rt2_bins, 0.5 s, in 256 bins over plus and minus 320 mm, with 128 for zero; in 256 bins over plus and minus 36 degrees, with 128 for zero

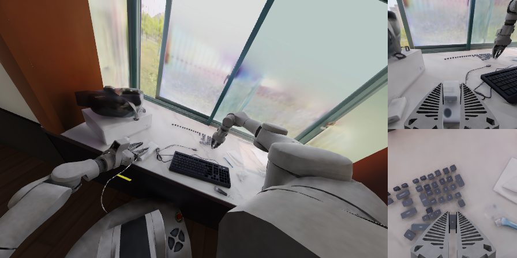R 486 -638 23, 11 -17 -98, -86 -51 0, 17. L 518 -73 90, 57 -74 -35, -79 -61 0, 46. Base. Head -29 44. Camera 51 -3 653, 63 -51 -59, -40 -86 31

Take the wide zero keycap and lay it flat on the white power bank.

0 130 137 141 129 128 130 229 128 108 135 149 97 136 181 128 128 128 128 128
